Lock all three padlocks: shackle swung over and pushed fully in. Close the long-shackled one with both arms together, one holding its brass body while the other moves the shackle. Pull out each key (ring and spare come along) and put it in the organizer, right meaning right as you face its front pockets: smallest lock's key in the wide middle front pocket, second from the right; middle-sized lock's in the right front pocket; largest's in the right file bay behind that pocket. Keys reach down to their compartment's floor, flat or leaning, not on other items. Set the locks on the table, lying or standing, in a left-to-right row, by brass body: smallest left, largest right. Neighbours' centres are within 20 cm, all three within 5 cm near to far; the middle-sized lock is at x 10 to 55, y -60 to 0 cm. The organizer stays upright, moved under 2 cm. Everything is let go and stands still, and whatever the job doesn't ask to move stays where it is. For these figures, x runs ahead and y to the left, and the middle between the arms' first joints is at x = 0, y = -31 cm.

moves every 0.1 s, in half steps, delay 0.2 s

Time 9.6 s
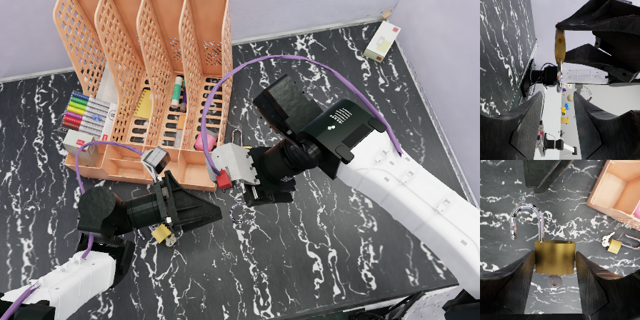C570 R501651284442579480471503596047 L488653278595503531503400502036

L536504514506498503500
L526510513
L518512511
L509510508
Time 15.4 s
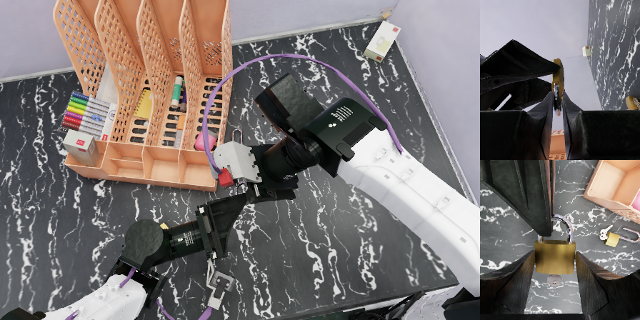C570 R500652282441578478470505595047 L501651280596506529489598514028

R519506532513504494490 L493498495
R520506536515506493490 L493500495
R519506534515504493490 L495500495
R516506527514504492490 L491500492
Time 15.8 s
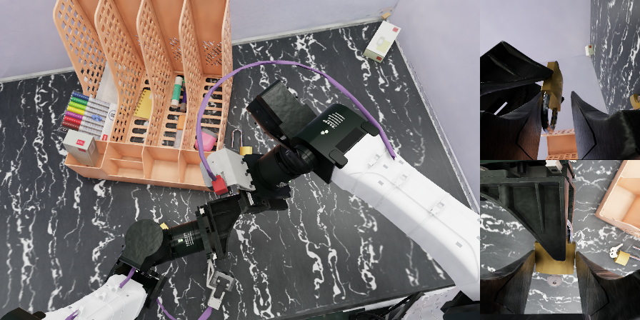C570 R498651280440576474469507595047 L501651280596506529489598516030

R511504520513502494490 L489498492
R506502515511500496490 L481494493
R503500509506500499490 L475488492
R499500504 L464488488
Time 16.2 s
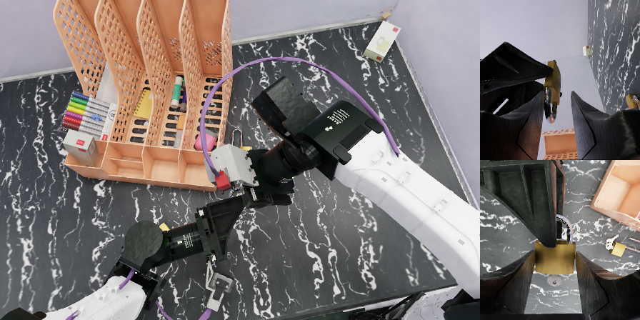C570 R500652283442578479471503595047 L500652280595507529488598515030

L456490482
R500502500500508498490 L447490479500502500500
R502502500501514496490 L442488474500500502500
R508504499500536490490 L439484467494492511500
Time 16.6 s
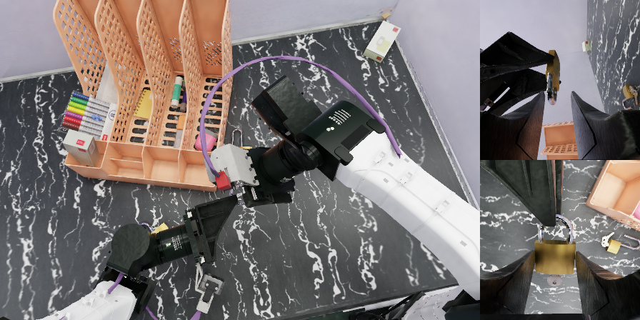C570 R500652284442579481470501596047 L493652279595507531488598514030

R513502498499556484490 L438488461486486520500
R518504501498588475490 L467486458475478528500
R520506501495610469490 L493494460464470534500
R525508506490630466490 L522516469450462540500
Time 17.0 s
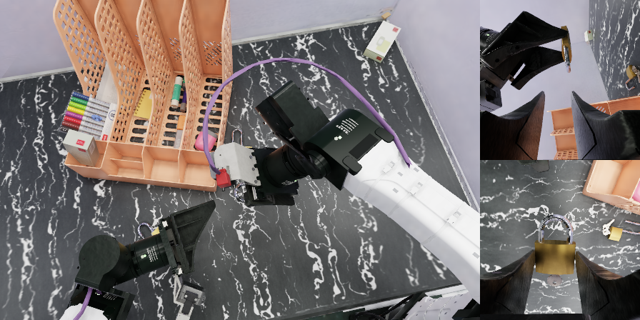C570 R504652284445583493489501599047 L484642274593509537484597518030

R531514511486644463490 L538524480444456543500
R538516515480652464490 L536528492442448545500
R540514513476656463490 L527530498440440544500
R541516509467656468490 L518522499442436541496
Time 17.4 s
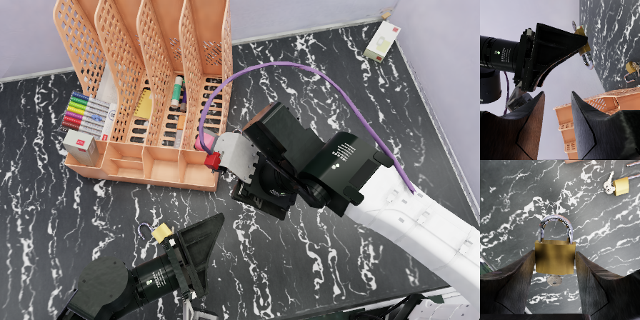C570 R507653284463591516545502589047 L493635267585527544469595502030

R544522502463656469490 L516516499447434540500
R550524490456656474490 L520518501449436538500
R555522487453656478490 L524518500451436536500
R555518487452652486490 L528530513460446530500
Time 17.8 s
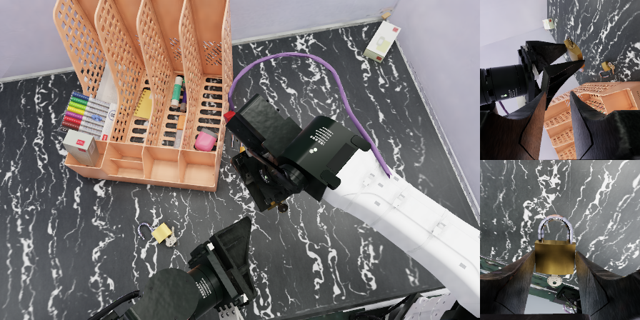C570 R509653285485597518591506540047 L503632265569551552456586474027

R551518484451648490490 L531544522468454523500
R538516480454630496490 L521560532479466515500
R526516478457612501490 L522560536486478508500
R517518474465584500490 L523548534493486503500
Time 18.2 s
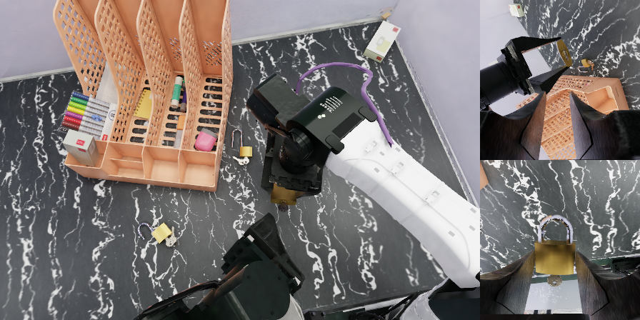C570 R517654288495600507596507472047 L510637269551567554453574452027

R513516470470562499490 L528532535498490498500
R509506473478540498490 L532518536501492492500
R506500475484524497490 L530508536504492490500
R508498477487516496490 L525498533504492490500
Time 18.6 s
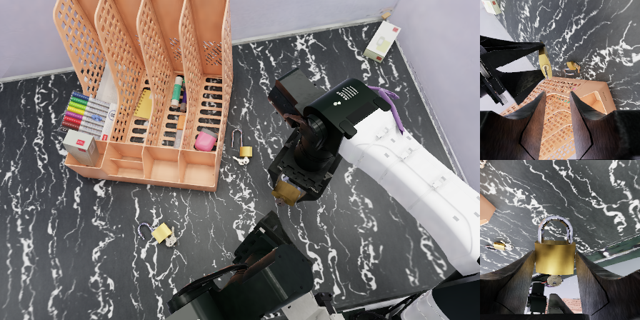C570 R519657288493600498581505442047 L513646271546572553450570448027

R510500477489512496490 L520492528504494490500
R510502477489508494490 L516488523504494490500
R512502478489508494490 L513488520503494492500
R509502481489506494490 L511490518503494492500
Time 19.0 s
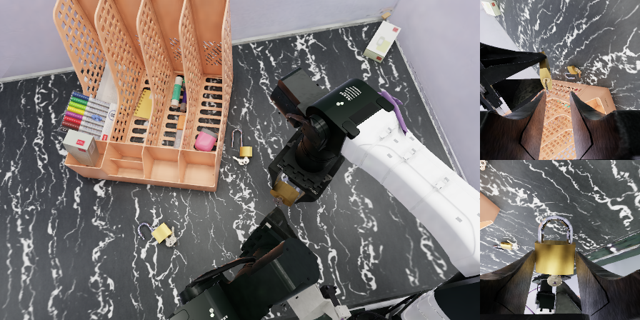C570 R518656287492600497578505438047 L515648273546571553451571449027

R509502485491504494490 L509492518501494494500
R506502489494502497490 L509492518501494494500
R503502494 L507494515501494494500
L505496509501496496500
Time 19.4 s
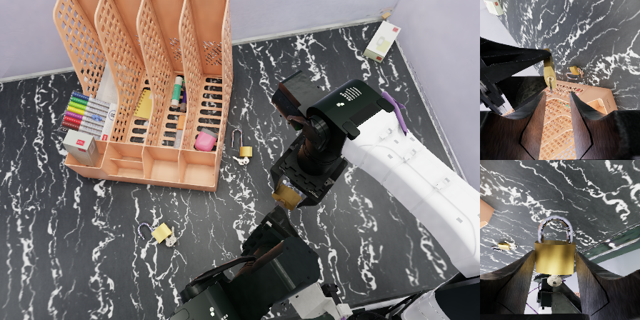C570 R520656285494600493577501436047 L515647274547570554453572449027

L502496502
hold
hold
hold
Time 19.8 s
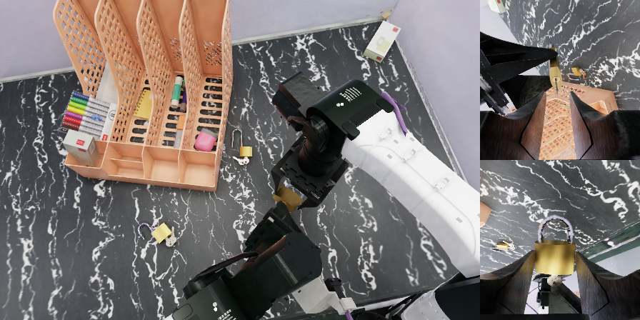C570 R520656285494600493577500436047 L516646275547569555455573448027

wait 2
L502504502502500498500
L503506505
L505508507507500495500
L505514509507500495500
L503518507507500497500
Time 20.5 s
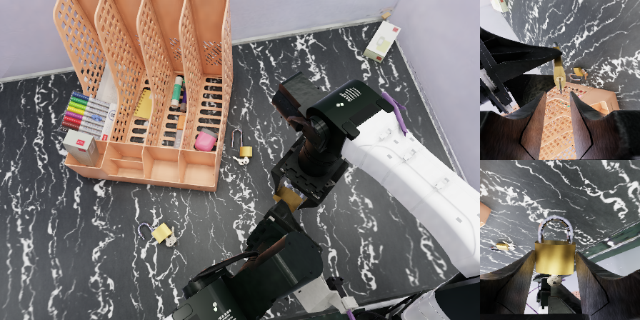C570 R520656285494600493577500436047 L517645276549567556457574449027

L499522504504500499500
L498522502
L496520501
L496520499
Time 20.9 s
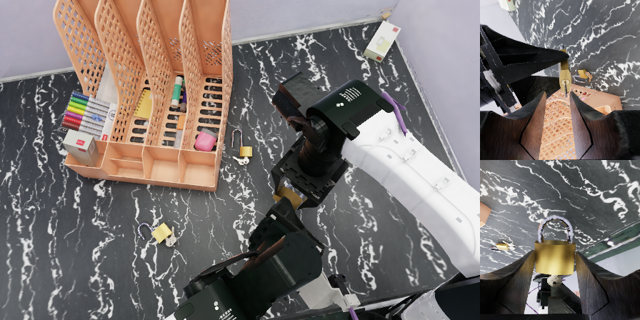C570 R520656285494600493577500436047 L518645277550564558459577451027

L494520499
L494518499
L494516499
L496510499
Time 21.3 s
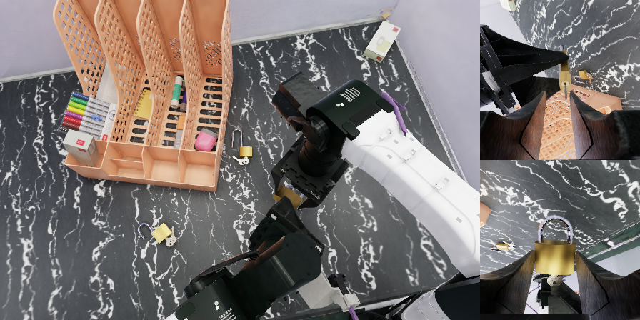C570 R520656285494600493577500436047 L518646277550563559460577451027

L498506500
L498504498
L498504498
hold
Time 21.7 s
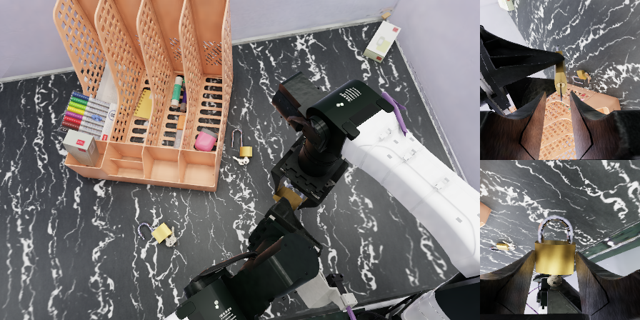C570 R520656285494600493577500436047 L518647277550564559459577451027

hold
hold
L498502498500502500473
L498502498500502500473
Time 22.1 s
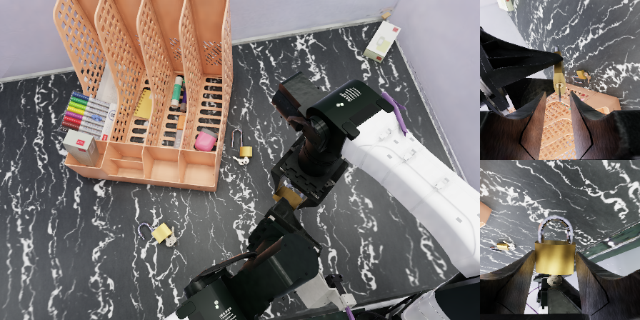C570 R520656285494600493577500436047 L518648277550564559459577451027

L498500500500500500484
L500494500
L500494500
L500494500
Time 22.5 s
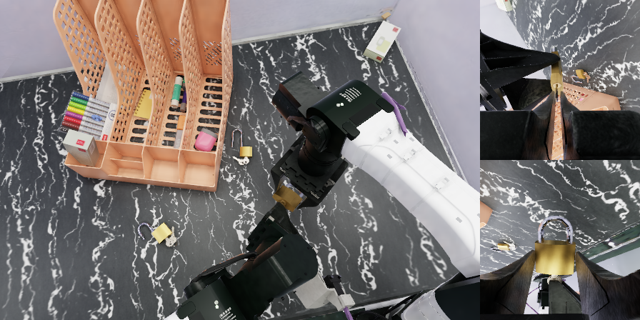C570 R520656285493600493577501436048 L517648277549564558458577452003

L496494497500500500497
L493494495
L486488485498500502497
L479482478
L458474462497500504497
L438468449495502503497
R508502503 L419454437494506501497
R518504513506502491490 L404444431492508499497
R534508528510502488490 L383450474490502500497
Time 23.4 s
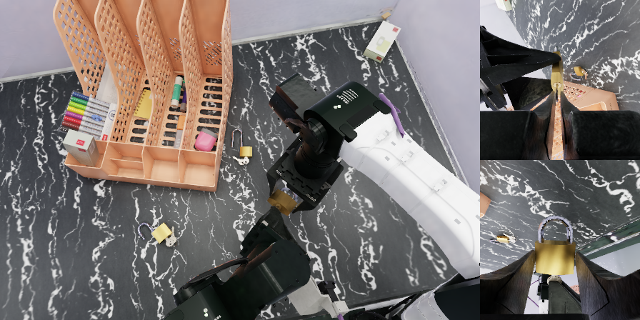C570 R516655282489599489577502436048 L513646273551564557458577452003

R532508526510500492490 L372468525487496502497
R534510526511488494490 L395506581473484502497
R539512531515478493490 L421534604459478501497
R545514544530462491490 L456532616452474494497
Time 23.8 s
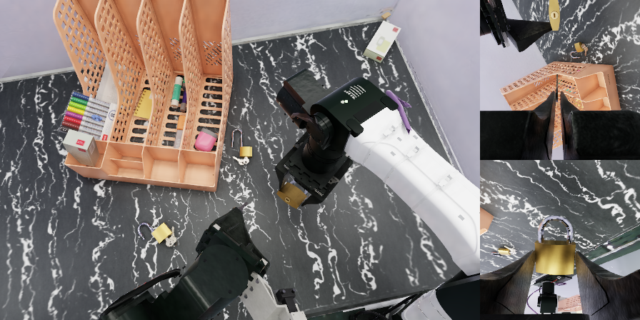C570 R523657287497600495576499435047 L491637277547565560464576447003

R545510556542448489490 L469528621451470488497
R548508561554432491490 L469524621452464482497
R551504568562420492490 L467518622453460478497
R555502568569410498490 L476524630462462475497
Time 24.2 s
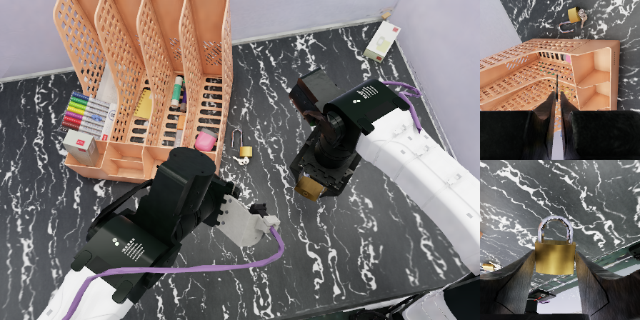C570 R533660292505600508587499451047 L482642300537575555477565427003

R556500575575404503490 L484532637470464473497
R570504575575402501490 L494566615477476480497
R584506579575402499490 L504588594482486485497
R585530584559424498490 L510600559484496489497
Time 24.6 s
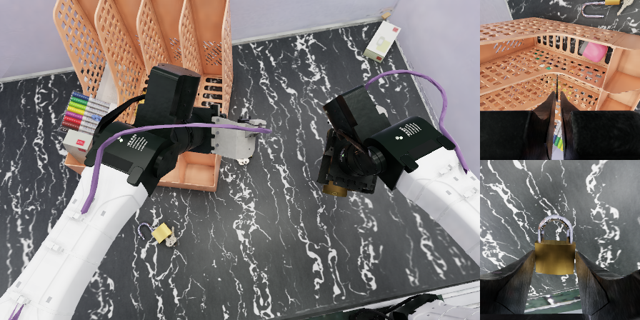C570 R548664295500594534599504488047 L476646327533577554499558418003

R580548589547442496490 L519590546490500490497
R542566576533458500490 L521564540496502489497
R511576557524468502490 L524542539502502490497
R482566544519474507490 L522524536504502489497
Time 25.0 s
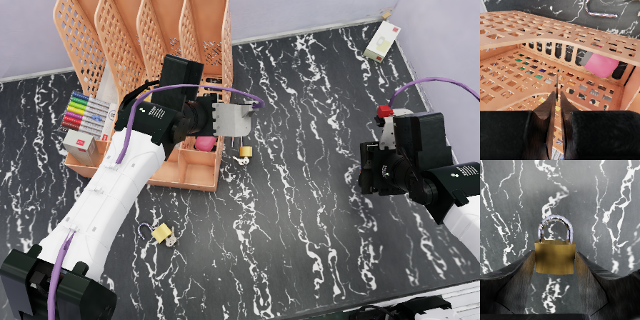C570 R568673299496588547599499510047 L474665334530583547501549413003

R469548539519480509490 L521516534504502489497
R466528545520484512490 L521520534504502489497
R468518547522488512490 L519528534502502490497
R469516541518490511490 L519532530501502492497
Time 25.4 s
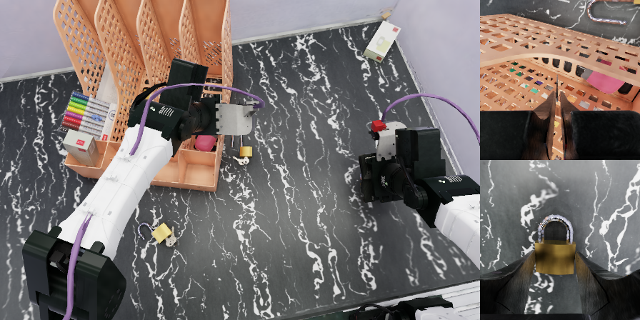C570 R570685298495589546599497517047 L475670338531582548502550414003

R470518535514490511490 L518532525499504492497
R470512531512490510490 L517520519499504492497
R470506531514490511490 L517506517501504492497
R470498531514490513490 L516494513504504490497
